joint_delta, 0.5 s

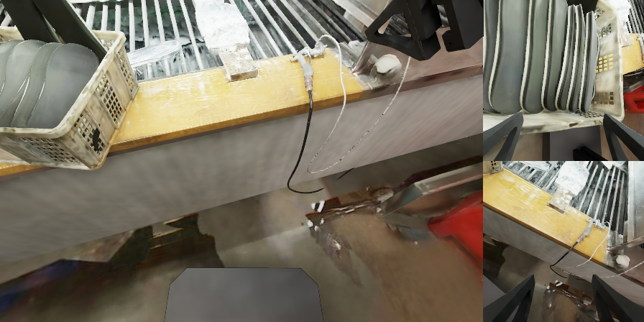R joints -74 50 57 -139 -55 -33 88, 491 -157 361, 71 25 -66, 58 -74 35, 62. L joints 13 -63 21 68 90 -17 -88, 506 588 237, 56 -43 -71, -3 -87 49, 88. Torso joints 80. Base. Camera 217 23 483, 52 -1 -85, 0 -100 1

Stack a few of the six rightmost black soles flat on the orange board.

R500500500500500500500499 L500500500500500500500499 B514496491
